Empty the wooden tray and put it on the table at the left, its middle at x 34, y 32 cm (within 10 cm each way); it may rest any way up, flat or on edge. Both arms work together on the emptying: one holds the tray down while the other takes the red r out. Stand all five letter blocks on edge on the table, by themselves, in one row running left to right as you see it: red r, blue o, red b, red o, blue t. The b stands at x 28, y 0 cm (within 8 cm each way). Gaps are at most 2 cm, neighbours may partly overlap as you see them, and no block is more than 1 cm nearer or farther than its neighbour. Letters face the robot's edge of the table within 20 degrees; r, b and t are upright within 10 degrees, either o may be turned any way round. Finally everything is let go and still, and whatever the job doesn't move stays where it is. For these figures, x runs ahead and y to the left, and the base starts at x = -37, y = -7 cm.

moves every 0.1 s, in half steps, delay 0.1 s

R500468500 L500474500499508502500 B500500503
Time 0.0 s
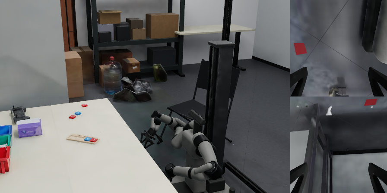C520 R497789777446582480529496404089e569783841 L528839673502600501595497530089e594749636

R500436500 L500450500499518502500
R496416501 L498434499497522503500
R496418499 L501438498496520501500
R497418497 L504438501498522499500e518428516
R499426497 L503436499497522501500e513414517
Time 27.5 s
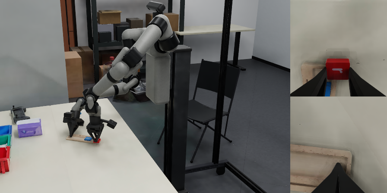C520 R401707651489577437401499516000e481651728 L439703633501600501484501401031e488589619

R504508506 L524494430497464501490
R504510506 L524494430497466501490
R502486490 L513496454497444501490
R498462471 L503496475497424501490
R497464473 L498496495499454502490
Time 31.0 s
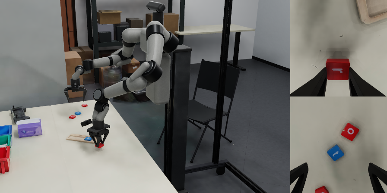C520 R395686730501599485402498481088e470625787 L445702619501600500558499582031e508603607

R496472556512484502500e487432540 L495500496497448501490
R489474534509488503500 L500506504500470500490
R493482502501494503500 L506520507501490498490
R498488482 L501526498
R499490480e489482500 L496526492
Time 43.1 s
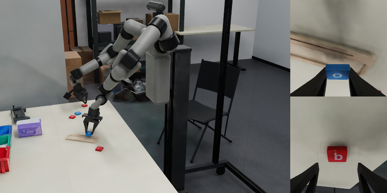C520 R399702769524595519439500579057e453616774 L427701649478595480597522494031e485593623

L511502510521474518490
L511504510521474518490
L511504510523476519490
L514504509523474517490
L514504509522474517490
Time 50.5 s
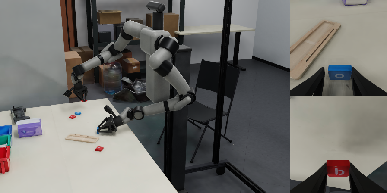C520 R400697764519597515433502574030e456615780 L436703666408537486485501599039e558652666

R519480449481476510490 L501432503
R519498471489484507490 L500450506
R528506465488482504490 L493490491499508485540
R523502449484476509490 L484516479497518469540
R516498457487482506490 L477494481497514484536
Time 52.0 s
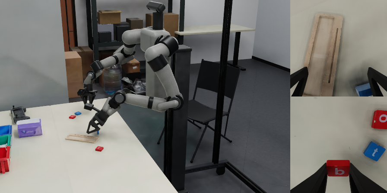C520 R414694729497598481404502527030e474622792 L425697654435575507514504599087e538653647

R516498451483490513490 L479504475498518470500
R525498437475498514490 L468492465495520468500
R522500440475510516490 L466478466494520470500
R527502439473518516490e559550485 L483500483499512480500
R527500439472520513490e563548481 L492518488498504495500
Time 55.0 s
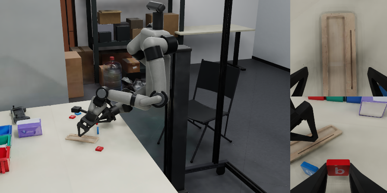C520 R431696678419530450447500585030e526652759 L419699648457589513530501595087e519644632

R501514498
R501514498
R499508497
R499506497
R499502497
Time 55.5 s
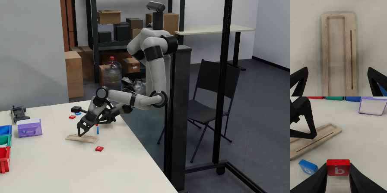C520 R431698679419530450448500585030e526652758 L419699647457589513530501595087e519644631

R499502497
R499502497
R499502497
hold
hold
hold
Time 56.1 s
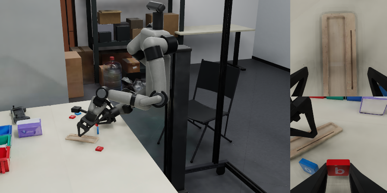C520 R432698678419531449447500585030e526652758 L419699647457589513530501595087e519644632

hold
Re489500507 Le498498499
R500510494 L490516505500498500500
R500508494e487502501 L490516505e491504512
R503516491 L485522512502496501500
R501514492 L485522512
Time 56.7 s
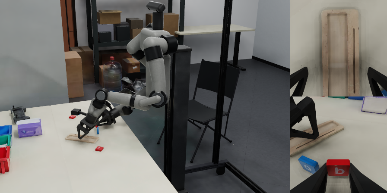C520 R432700678420531449446499584030e525652758 L419702647458590512529501596087e518644632

R499518497e509502480 L493530506
R498510499e511502483 L499524502
R500508500 L500520504
R506510500 L500512506
R504506501 L500508506
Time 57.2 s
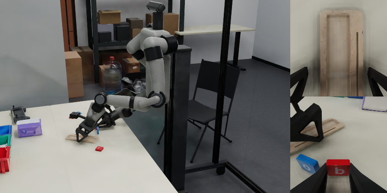C520 R431703677419530449447500585030e525653755 L417707647456589512528501596087e516645634

L500506506
L500504506
R503502499498498499514 L500502506501500498460
R503502499498498499509 L500502506501500498460
R502502501500500500507 L500502504500498500460
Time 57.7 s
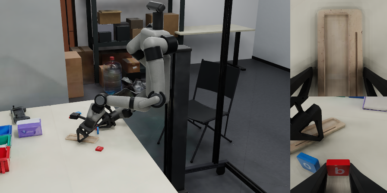C520 R431704677420530449446500584034e525653755 L417708648456589512528501596067e516645635

L503502499500498500460
L502500501500500500460
L503502503501500498460
L502500501
hold
R500494500 L507494494
R502490501 L511488487
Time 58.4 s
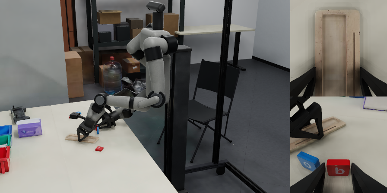C520 R431704677420530448446500584037e525653755 L416708649456589512528501596062e516646635

R502486501 L510486484
R499488502e493498512 L502486488e507494488
R499490502 L500486494
R500490500 L499484491
R494488500e496498505 L497486490e505496493
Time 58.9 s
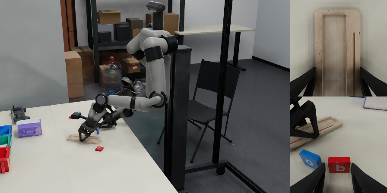C520 R433704677420530448446500584037e525653757 L419707647458590512528500596062e518645634

R494486500e505498498 L497486490
R496488500 L499484491
R496486499 L500484489
R498492499e492498510 L498488493e505496493
R496488499 L500488496
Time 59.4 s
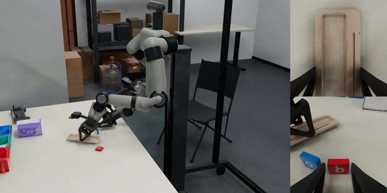C520 R433702677420530449446500584037e525652757 L420706645457590511528501596062e519645632

R496488500 L500488496
R496490500e506498496 L498488495
R494490498e507500494 L496492499
R496492499 L496492500
R496492499 L496492500
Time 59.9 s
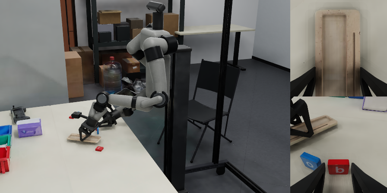C520 R433702677420530449446500584037e525652758 L420705644457590511528501596062e519644632

R496492499 L496492500
R496494499 L496492499
L496494499
L499496497
hold
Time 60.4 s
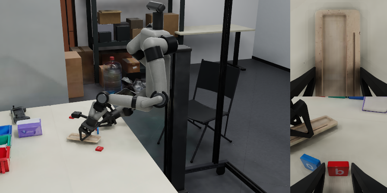C520 R432701677420530449446500584037e525652758 L420705644457590512528500596062e520644631

Re490498509 Le502500501
R500474500 L515494476
R500450500 L531490450
R498442499 L536494443
R501474503507494498520 L541504447
R504500506518488498520 L542504449
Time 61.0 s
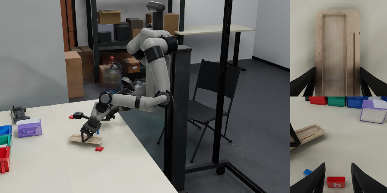C520 R431692677420529448446498584041e525652760 L425702635457589512528501596062e525642627

R501500504519484501512e496496516 L546504438
R496492499509488503500e506498500 L533504463
R492494505510490502500 L531506467
R495502509517486500500 L535502457
R488498515520484503500 L545502436
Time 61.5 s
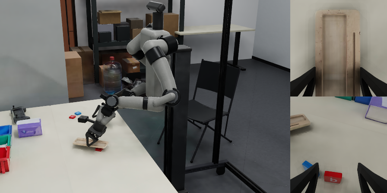C520 R431693678426537444437489577056e524651764 L433702624456589512528500596062e534639621

R486494510513488505500 L533506463
R488496509511488504500 L533508469
R487500512516486502500e475494523 L535504457
R480498518520484503500 L546504434
R484494509511488504500 L531504462
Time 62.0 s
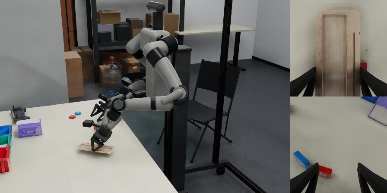C520 R428693682432545442429478567056e518650769 L441702610456589512527501596062e542634617

R486496510514488503500 L535510468
R486500514518484502500 L540510455
R481496517519482505500 L546510438
R475496521524480505500 L544524444
R475498523528476504500 L546536449
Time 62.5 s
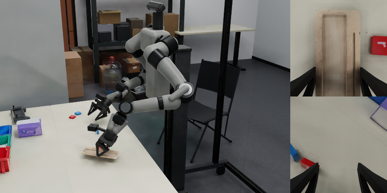C520 R425693684437551441423469555056e511648775 L448702599456589512528501596062e548630614

R479494516518484504500e443476534 L536528466
R479494516519484505500e439470533 L518516485
R479500522525478503500 L502510501
R473500526530474505500 L502510501
R469496527531474507500 L506510500
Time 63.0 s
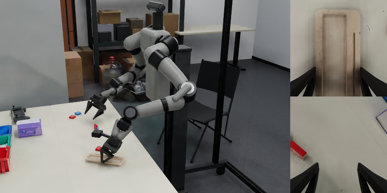C520 R420693690448563442415457530056e496641783 L454707592457589512528501596062e550629613

R473500526530474505500 L502506501500500500522
R472502530531474503500 L502506501500500500522
R472506535533474504500e429442519 L504506500500500500519
R470506534533476504500e431440515 L504506500
R465502536532476505500 L502482501
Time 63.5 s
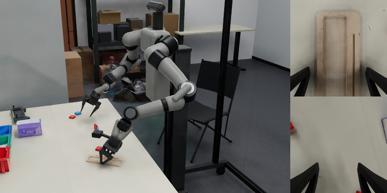C520 R414693695458575449413450498056e481630788 L454707592456589512528501596081e550629613

R463500536532476505500 L502458501
R470502534532476505500 L499434502
R474502531530476505500 L501428503
R479500522520484503500 L503454503
R478502526521484501500 L505488508
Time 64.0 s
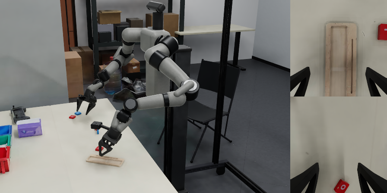C520 R407693701464585461419451468056e470621789 L453694591455589511527502596081e553626612

R479506528527478501500 L507502509
R470504536533476504500 L504502506
R466498534530476505500 L502500505
R469498531530474505500 L502498505
R471502532531476503500 L502498505
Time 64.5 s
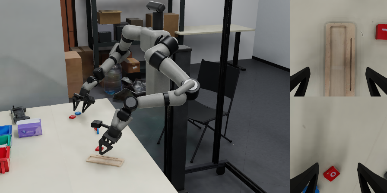C520 R402693707468591474427459445056e465616788 L454694591456589511527501596081e553625612

R470502534531476503500 L502500507
R470500529530476505500
R471498528530476505500
R473500528529476502500
R475504527529474502500
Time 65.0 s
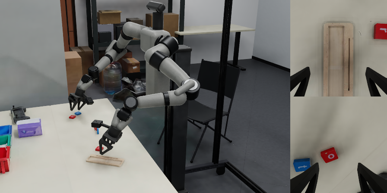C520 R395694715468595494445477420056e460611785 L454694592456589512528501596081e553625611

R475508527531476503500
R485518518529478502500
R493520508523482502500
R497518503517486500500
R498512506511490500500
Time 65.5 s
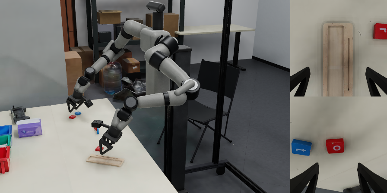C520 R391697719465593510462495408056e456611781 L454694592456589512528501596081e553625611

R496510505506496500500
R498512506
R502514505
R504514506 Le498490493
R504516506 Le498490493
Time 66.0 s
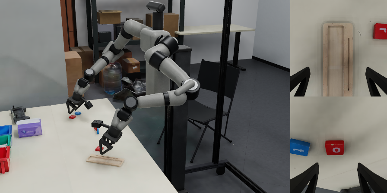C520 R390698719464593512464498407056e456612779 L454694592456589512528501596081e553625611

R504516506 L498498493
R505514504 L498498495
R505510504
R505508504
R505508504
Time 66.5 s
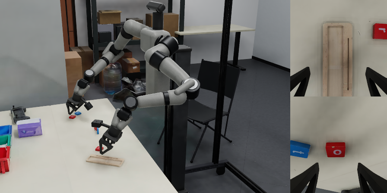C520 R389700719464593513464499407056e456613779 L454694592456589512528501596081e553624611

R505506504
R503506503
R501504503
hold
hold
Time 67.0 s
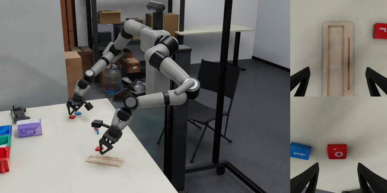C520 R390701719465593513464499407056e456613779 L454694592456589512528501596081e553624611

hold
hold
R501516503 L498500510493512495477
R502534505 L495500519486526493477
R503536503 L488494521481534493488
R505526498 L483486522481536493500
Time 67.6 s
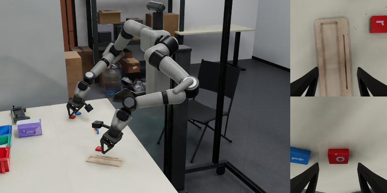C520 R390705720465593513465500406056e456614778 L455696595462592511538505593057e552621608

R500512494 L485488522482534491500
R498506495 L483486522481534493500
R499504497 L482484521481534493500
R499502497 L483486522481534493500
R499500497497500501460 L483486524481534493500
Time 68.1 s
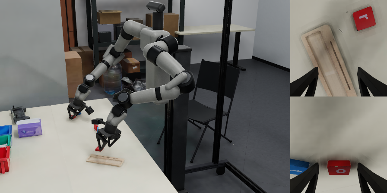C520 R390708720465593513465500406056e456617777 L453696600471596506561513578057e546614603

R500500500500500500460 L483486524481534493500
R499500502500500500460 L480486525483534494500
R497498501500500500471 L477486528485534494500
R505480498498502499471 L480488527485532494500e474488497
R508464496496504500471 L481488523487526495500e475488497
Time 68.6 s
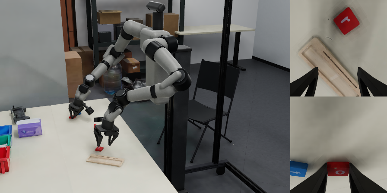C520 R391708719465593512465499406030e456617777 L452696605481598497583518553057e541611602

R507460494496506500490 L483488511489518496500
R508470495496506499490 L485490507490514498500
R509474493496506500490 L490494509494512498500
R508474490494506500490e508498512 L494498511497510497500
R511482493496506499490 L492494505496508499500
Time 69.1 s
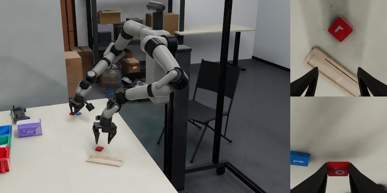C520 R392701717464593509462494408030e457614780 L449695609484598491592518536057e537609602

R512488496497504497490 L493494508496508499500
R511490498497504497490 L495496509496506499500
R510490497 L493496508498506499500
R508490496498504499490 L493496506
R508490495 L494496504498504499500
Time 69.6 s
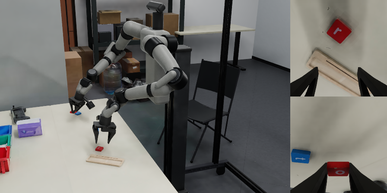C520 R393698716465593507460492409030e458614781 L449695610484598489594518530057e536609602

R510492495496504499490 L496496505498504499500e490492498
R507494498 L494496504e490492498
R506498500 L489492500
R504498500 L492492499
R503496497 L495496502
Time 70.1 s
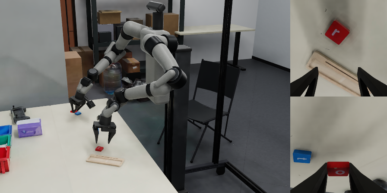C520 R394697716465594507458491410030e458613782 L449695611485598488594518528057e535608602

R503496497 L497498503
R503496497 L497498503
hold
hold
hold
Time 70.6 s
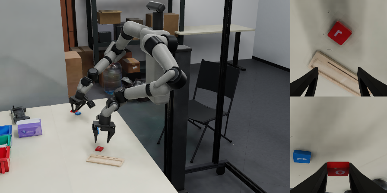C520 R395697716465594506458490410030e459613782 L448694611484598488594518528057e535609602

R507500494490510498490 L497500508491514495500
R515500488477522498490 L496500518484528490500
R519500484470526500490 L493500525483532489500
R519502484470526500490 L492498523482532491500
R518502485470526500490 L492498523483532489500
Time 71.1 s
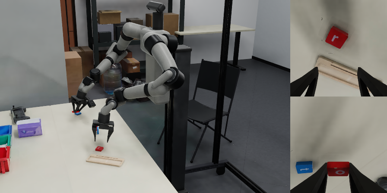C520 R398697713467594497444478420030e461615784 L447694614487597480598515508057e532609602

R517500483470526500490 L492500521483532489500
R517500483470526500490 L491504518482530491500
R517500483470526500490 L494508515483530489500
R518500485470526500490 L498520512483532489500
R518500485470526500490e534528511 L498528506483532489500
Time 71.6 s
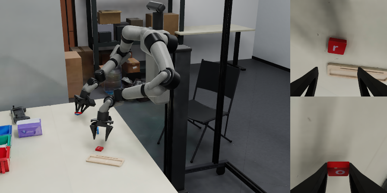C520 R402696709466592480427461444030e467619787 L445695619487594469597506478057e528610604

R518500485470526500490e538530508 L504532501490518492500
R521504482470526500490 L504530501497504497500
R522504480471526498490 L502518501
R518500481468526499490 L503510503
R517496478468526501490 L503504503
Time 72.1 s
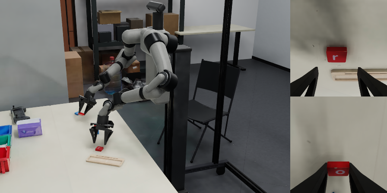C520 R407697706460585466417451474030e475626789 L444700619487592464595500468057e525613605

R520498482470528500490 L502504501
R522500480469528497490 L502504501
R518498479468528499490
R516498480470528500490
R518498481468528499490e548532486
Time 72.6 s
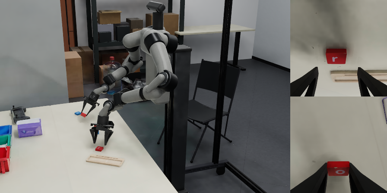C520 R411696702452575455414450508030e487634788 L444701619487592464595500468057e525613605

R515496482468528499490e549528484
R514496484470528502490
R516494480470528502490
R518496481468528499490
R514494484468528499490
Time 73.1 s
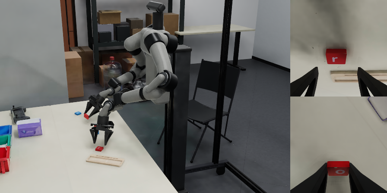C520 R416697698441564450419458541030e500642782 L444701619487592464595500468057e525613605

R512492485468530501490
R514494486470530502490
R516498487470530500490e552518462
R514504490471530498490
R517506489471530498490
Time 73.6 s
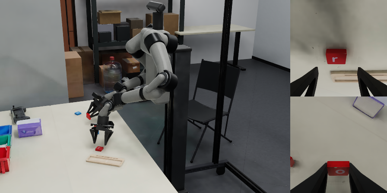C520 R419694695430551450431471566030e513648775 L444701619487592464595500468057e525613605

R523504485469528497490
R526504482469528497490
R525506484475526497490e556508442
R523506483482520498490e550504446
R518502485485516499490
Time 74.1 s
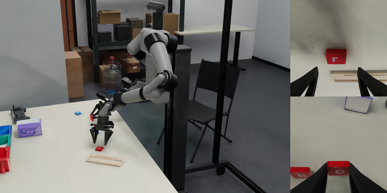C520 R425695690419539456449494586030e526651763 L444701619487592464595500468057e525613605

R514502490490514498490
R510502495494510500490
R504508500
R502514501
R499514502
